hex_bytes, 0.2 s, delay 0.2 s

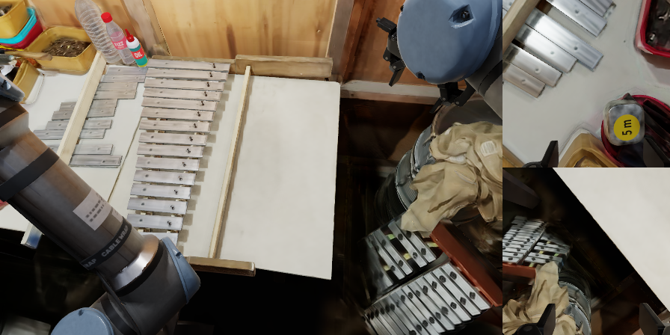R 243 436 347, 0 100 0, -66 0 75, 77. L -759 599 593, 1 100 -1, -83 0 -56, 78. Camera 771, -6 89 45, 100 7 0

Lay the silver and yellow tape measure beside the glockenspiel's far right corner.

8008008008008008001C18107F57F88008008001AE
